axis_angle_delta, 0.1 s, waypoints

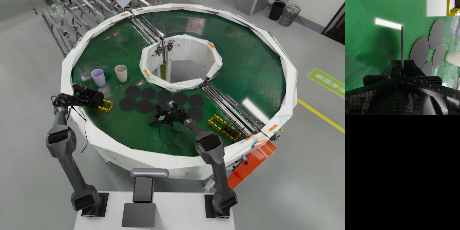R 469 13 80, 43 59 -69, 40 56 73, 5. L 556 427 115, 62 -26 -74, 28 95 -9, 17. Camera -147 -47 1011, 56 -2 -83, 1 -100 3

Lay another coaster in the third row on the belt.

right position: -0.1 0.0 -1.1; rotation: -0.52 0.62 0.59 1.0; gripper: 0.0
left position: 0.4 -0.4 0.2; rotation: 0.01 -0.92 0.40 1.0; gripper: 1.6
